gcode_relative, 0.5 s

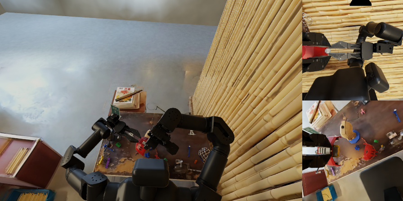R 287 20 397, 24 25 -94, -86 51 -8, 17. L 322 83 401, -51 -86 6, -86 50 -8, 25. Camera -99 -3 1261, 66 1 -75, 5 -100 2

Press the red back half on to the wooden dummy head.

T1 G91 G1 X0.0 Y0.0 Z0.0 A0.0 B0.0 C0.0 S0.0
T2 G91 G1 X6.8 Y11.8 Z-0.9 A0.0 B0.0 C0.0 S25.6
